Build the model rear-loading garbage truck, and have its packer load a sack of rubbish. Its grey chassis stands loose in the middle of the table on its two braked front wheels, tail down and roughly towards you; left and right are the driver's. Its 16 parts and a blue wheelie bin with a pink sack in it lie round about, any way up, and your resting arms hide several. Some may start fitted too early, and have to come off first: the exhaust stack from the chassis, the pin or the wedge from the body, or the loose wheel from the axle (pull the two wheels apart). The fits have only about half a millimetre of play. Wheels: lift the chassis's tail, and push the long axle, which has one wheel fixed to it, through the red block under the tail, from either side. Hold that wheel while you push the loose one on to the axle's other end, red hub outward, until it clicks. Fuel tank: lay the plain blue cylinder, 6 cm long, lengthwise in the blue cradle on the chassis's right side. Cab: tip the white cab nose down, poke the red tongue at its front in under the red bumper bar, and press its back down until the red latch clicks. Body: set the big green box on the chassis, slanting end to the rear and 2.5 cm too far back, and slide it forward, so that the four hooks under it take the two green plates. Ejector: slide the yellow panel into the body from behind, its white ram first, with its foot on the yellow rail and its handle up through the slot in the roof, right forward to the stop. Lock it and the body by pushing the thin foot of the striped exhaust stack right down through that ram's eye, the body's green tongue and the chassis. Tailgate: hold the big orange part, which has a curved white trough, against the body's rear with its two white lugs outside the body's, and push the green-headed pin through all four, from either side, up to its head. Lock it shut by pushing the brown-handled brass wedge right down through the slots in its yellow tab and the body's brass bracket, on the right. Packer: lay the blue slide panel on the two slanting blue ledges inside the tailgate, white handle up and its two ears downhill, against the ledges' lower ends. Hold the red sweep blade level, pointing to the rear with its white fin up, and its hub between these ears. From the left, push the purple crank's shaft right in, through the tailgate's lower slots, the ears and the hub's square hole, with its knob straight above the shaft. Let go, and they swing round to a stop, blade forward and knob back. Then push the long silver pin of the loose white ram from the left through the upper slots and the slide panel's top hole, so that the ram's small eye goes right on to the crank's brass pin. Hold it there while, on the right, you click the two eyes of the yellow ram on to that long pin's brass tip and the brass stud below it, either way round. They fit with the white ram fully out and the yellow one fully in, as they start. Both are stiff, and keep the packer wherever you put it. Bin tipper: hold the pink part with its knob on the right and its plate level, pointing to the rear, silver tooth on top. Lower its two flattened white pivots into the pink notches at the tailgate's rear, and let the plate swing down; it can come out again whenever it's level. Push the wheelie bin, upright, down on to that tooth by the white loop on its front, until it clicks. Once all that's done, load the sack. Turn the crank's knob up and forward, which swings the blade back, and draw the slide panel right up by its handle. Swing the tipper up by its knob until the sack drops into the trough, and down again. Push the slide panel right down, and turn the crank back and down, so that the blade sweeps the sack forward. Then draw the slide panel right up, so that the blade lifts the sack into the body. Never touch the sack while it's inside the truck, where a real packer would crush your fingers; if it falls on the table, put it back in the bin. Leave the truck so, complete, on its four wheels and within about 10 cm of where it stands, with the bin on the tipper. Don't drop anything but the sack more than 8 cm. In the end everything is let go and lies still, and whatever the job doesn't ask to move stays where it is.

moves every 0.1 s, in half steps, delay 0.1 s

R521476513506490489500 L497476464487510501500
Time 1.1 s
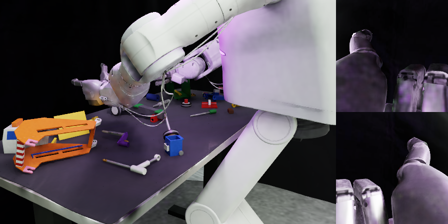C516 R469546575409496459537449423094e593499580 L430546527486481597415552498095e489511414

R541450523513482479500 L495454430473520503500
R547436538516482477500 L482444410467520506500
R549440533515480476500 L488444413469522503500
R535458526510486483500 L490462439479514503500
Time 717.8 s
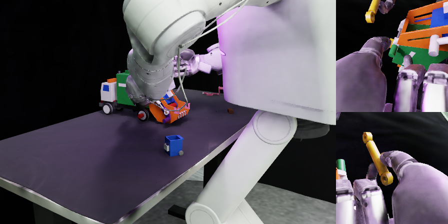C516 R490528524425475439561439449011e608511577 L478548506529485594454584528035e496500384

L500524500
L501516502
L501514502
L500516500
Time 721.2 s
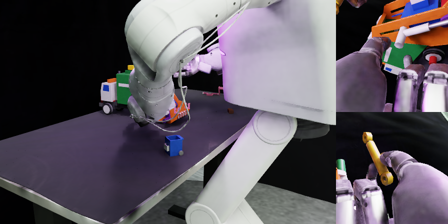C516 R490528524425475439561439449011e608511577 L479561508531486594454584528035e496507390

L501498506
L501498506
L502498505
L503498507
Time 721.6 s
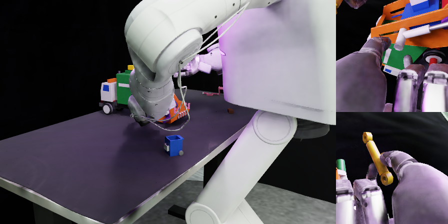C516 R490528524425475439561439449011e608511577 L479561509531486594454584527035e496508391

L501500508
L501498508
L501498506
L501498506
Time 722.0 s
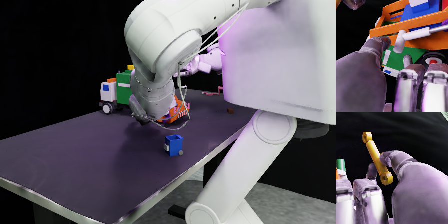C516 R490528524425475439561439449011e608511577 L480561511531486594454584527035e496508392

L501498506
L501498508
L501498506
L501498506
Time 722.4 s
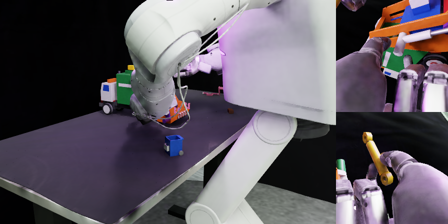C516 R490528524425475439561439449011e608511577 L480561512531486594454584527035e495509393

L501498508
L501498508
L500500504
hold
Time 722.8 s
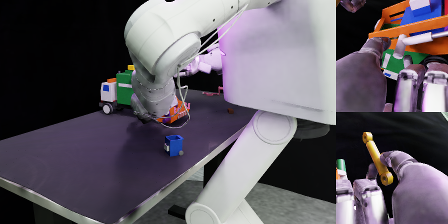C516 R490528524425475439561439449011e608511577 L481560514531486594454584527035e495509393

hold
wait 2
L500500500500500500463
L500500500500500500463
L500500500500500500489
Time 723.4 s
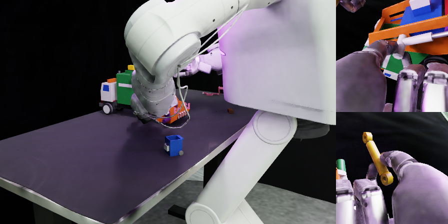C516 R490528524425475439561439449011e609510577 L481560514531486594454584527013e495509393

L500500500500500500489
L500500500500500500489
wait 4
R510504507
R517506514
R521508519
R521508519
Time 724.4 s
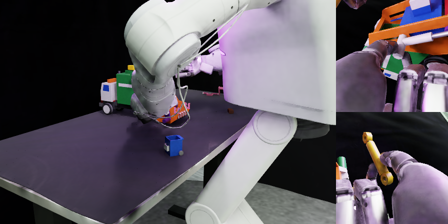C516 R493529527425475439561439449011e611509578 L481560514531486594454584527013e495509393

R521508519502498499491
R521508517
R521508517
R521508517
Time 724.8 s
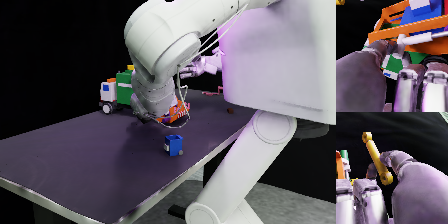C516 R497530530425476438562440449011e616506579 L481560514531486594454584527013e495509393

R517512519507492495491
R513516520512486493491
R511516524515486494491
R510512517511488495491
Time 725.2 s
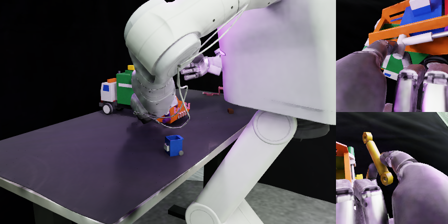C516 R501533534430483430563441450011e619502581 L481560514531486594454584527013e495509393

R507514516515484494491
R504520518520480491491
R502514514516486493491
R502512514518486492491
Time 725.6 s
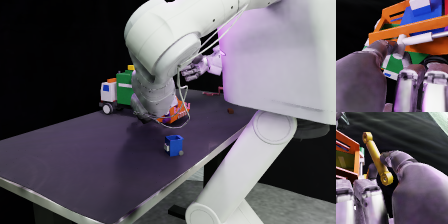C516 R502536537438495421566443451011e619498582 L481560514531486594454584527013e495509393

R504518518524482489491
R503512516516486493491
R504512514518488492491
R505520517526486490491
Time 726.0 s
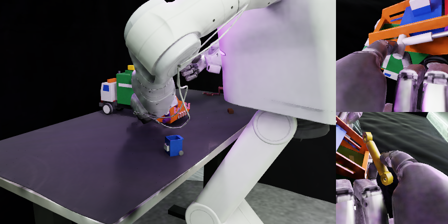C516 R503540540448512415568446451011e619495584 L481560514531486594454584527013e495509393

R502512514519490494491
R502512514520492491491
R504518518527488488491
R502512514519492494491
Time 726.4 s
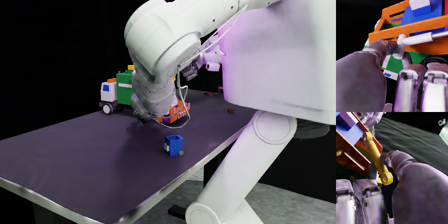C516 R504543544457531415569450447011e618492585 L481560514531486594454584527013e495509393

R501512513521494493491
R505518515530492489491
R503508512519496494491
R503510512520498491491
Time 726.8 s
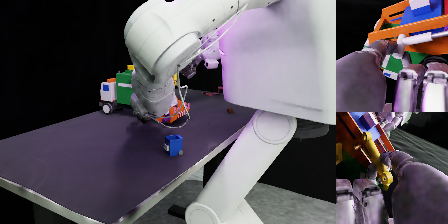C516 R504546546463546419569455443011e617490585 L481560514531486594454584527013e495509393

R503518516532496488491
R500510511521496493491
R502510510521498493491
R505518517531498491491
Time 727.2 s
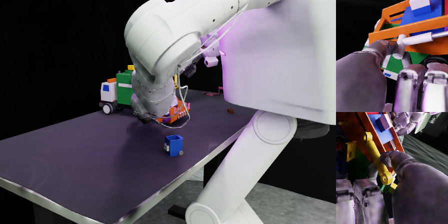C516 R505549549468563429567461436011e616488586 L481560514531486594454584527013e495509393

R502510510519500494491
R501510508521502493491
R502518514533502490491
R499522513532502493491
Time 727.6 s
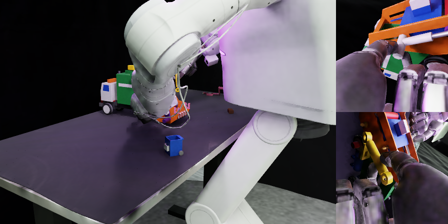C516 R506552552473578444564471429011e614487586 L481560514531486594454584527013e495509393

R499524507525502493491
R500522504524502494491
R497520499514502496491e475490502
R495518493e477490502
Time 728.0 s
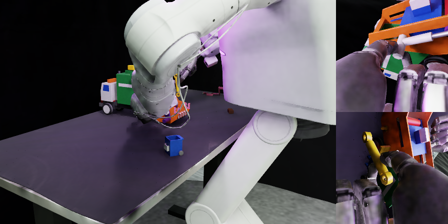C516 R506558553476587457562480424011e610487586 L481560514531486594454584527013e495509393

R491514495
R495514493
R497514493503500501491
R496514495
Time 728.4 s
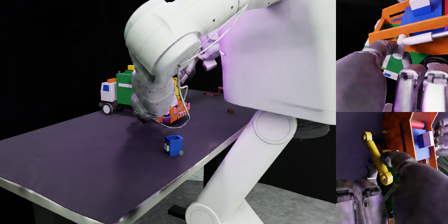C516 R505560552475587458562481424011e606487586 L481560514531486594454584527013e495509393

R496512495e483492501
R496510495e483488501
R495506498
R498508496
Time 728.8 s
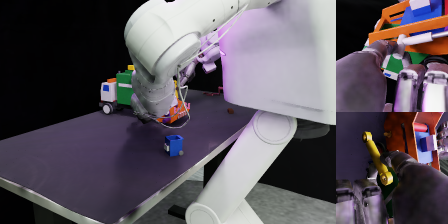C516 R504563551475588458562481424011e604486586 L481560514531486594454584527013e495509393

R498506496
R497506497
R497506499502500499491e485488500
R499508498e483484501
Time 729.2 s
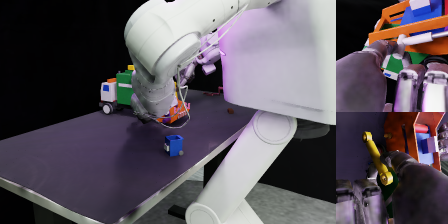C516 R504565550476588459562481424011e602486586 L481560514531486594454584527013e495509393

R495504498
R497506497
R497506497
R498506496
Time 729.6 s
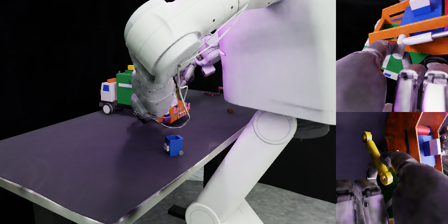C516 R503566550476588459562481424011e600485586 L481560514531486594454584527013e495509393

R499506498e485486500
R499506498e480482500
R495502498
hold
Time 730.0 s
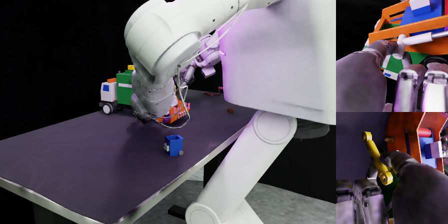C516 R503567549476588459562481424011e598483586 L481560514531486594454584527013e495509393

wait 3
R497500499
R496500495502500499491
R497498493
R495498493
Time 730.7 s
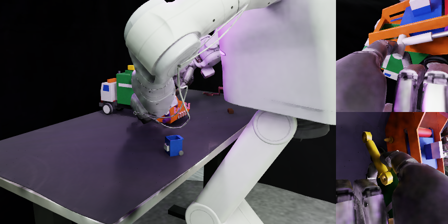C516 R503567548476588460562482424011e596482586 L481560514531486594454584527013e495509393

R496498495e479480498
R496498495e477474497
R491496495
R495500493500498500491
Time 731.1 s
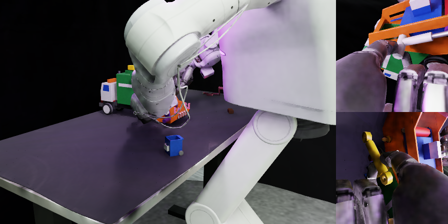C516 R502567547476588460562482424011e593480585 L481560514531486594454584527013e495509393

R495500493
R496498495e479480496
R496498495501500497491e476474495
R493496494
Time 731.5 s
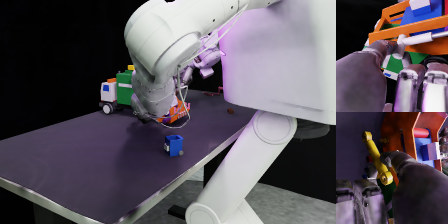C516 R501567546477589460562481424011e591478585 L481560514531486594454584527013e495509393

R495500493
R496500495
R496498495e478476494
R496498495e473470492
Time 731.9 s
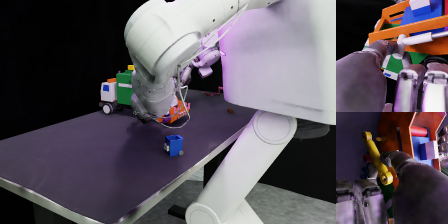C516 R500567545478589460562481424011e588476584 L481560514531486594454584527013e495509393

R493496494502496499491
R495500493
R495498493
R495498493e476476491
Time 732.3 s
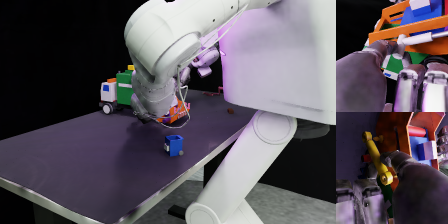C516 R499567544479589460563481425011e584473583 L481560514531486594454584527013e495509393

R498500496e479478492
R496496500
hold
hold
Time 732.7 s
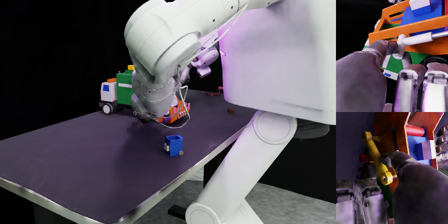C516 R499567543479589460563481425011e582470582 L481560514531486594454584527013e495509393

R499502498
R499502498501498502491
hold
Re491490495
Re491490495
hold
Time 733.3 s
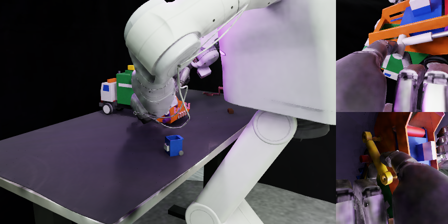C516 R499567543478589460564482425011e581470582 L481560514531486594454584527013e495509393

hold
hold
R499500498
R496500495
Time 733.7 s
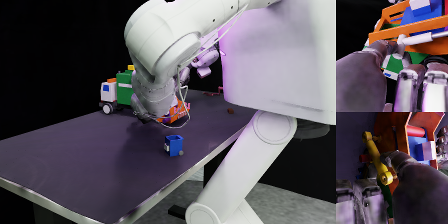C516 R499567543478589460564482425011e580469581 L481560514531486594454584527013e495509393

R498500496
R498500495e476478486
R495500493e470472482
R494498496
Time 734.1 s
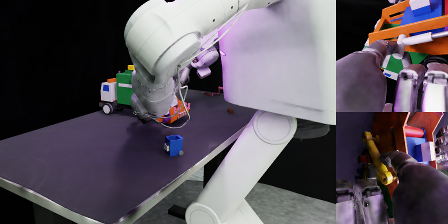C516 R498567542478589460564482425011e578467580 L481560514531486594454584527013e495509393

R498500496
R498500495
R495500493e475480483
R500500500
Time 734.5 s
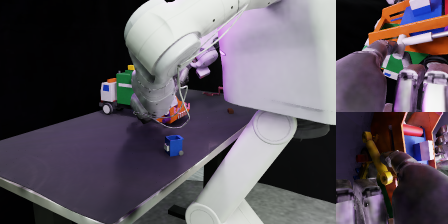C516 R497567542478589460563482425011e576466579 L480560514530486594454584527013e495509393

R500500500500500500491
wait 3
R501500502
R503498501
R501498497
R498498495e480482485
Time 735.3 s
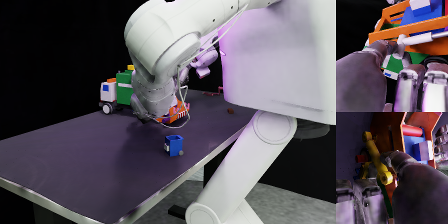C516 R498567541478589460563482425011e573463577 L480560514531486594454584527013e495509393

R496500495e474478481
R495500493
R497500493
R500500500
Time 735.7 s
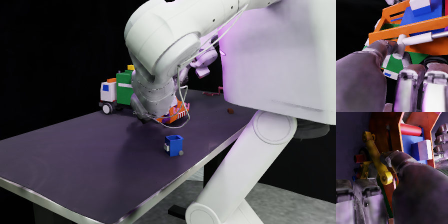C516 R497567541478589460563482424011e571461575 L480560514530486594454584527013e495509393

R500500500
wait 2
R502498499
hold
R501498497
R498498495e483484486
R497498493e479482481
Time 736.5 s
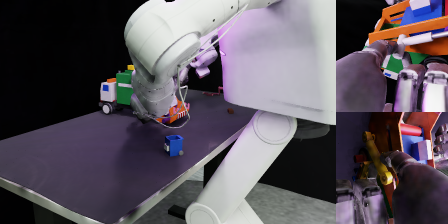C516 R497567541478589460562481424011e570460574 L480560514531486594454584527013e495509393

R496498491
R500500500500500500491
R500500500
hold
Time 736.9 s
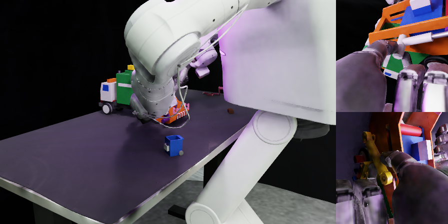C516 R497567540478589460562481424011e568458572 L480560513530486594454584527013e495509393

hold
R502498499
R502496499
R500498496
R498498495e487490486
R497498493e485488485
R496498491
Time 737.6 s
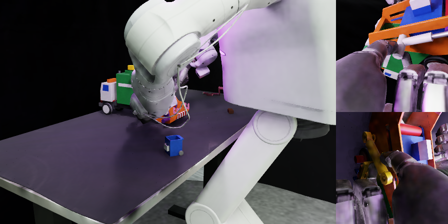C516 R497567540479590461562481423011e567457571 L480560513530486594454584527013e495509393

R495498489
R500500500500500500491
R500500500
R500498500
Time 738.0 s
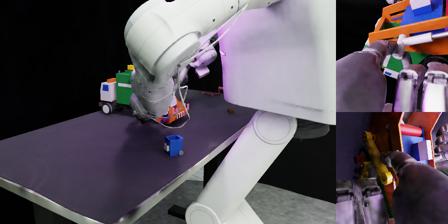C516 R497567540479590461562481423011e566457571 L480560513530486594453584527013e495509393

hold
R503498501
R503498503
R503500503
R504500505
R505500507e495490493
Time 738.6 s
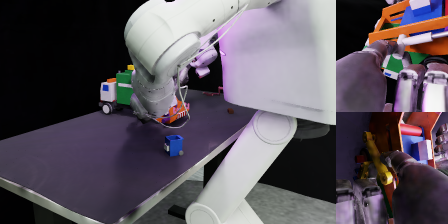C516 R497566541478589461562481424011e566456571 L480560514531486594454584527013e495509393

R505500507e494488492
R502498504
R502498505
R503500507
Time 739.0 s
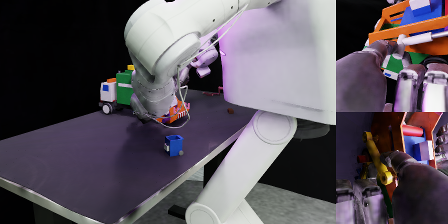C516 R498567542479589461562481424011e566455570 L480560514531486594454584527013e495509393

R502500504
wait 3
R501498502
R500498504500496500491
R500500504
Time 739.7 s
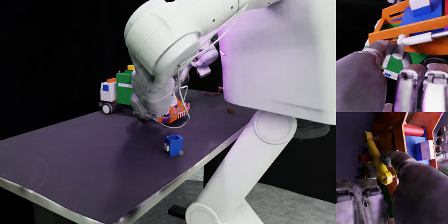C516 R498566542479589460563481425011e566455570 L481560514531486594454584527013e495509393

R501500506501496502491
hold
hold
hold
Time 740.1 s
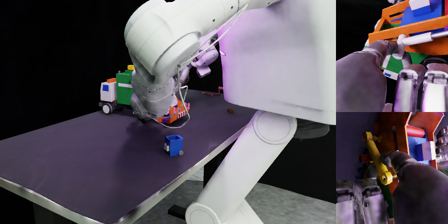C516 R499567543479589460564482426011e567455570 L481560514531486594454584527013e495509393

hold
R498500496
R496500495
R496500495
R498500495
R498500495
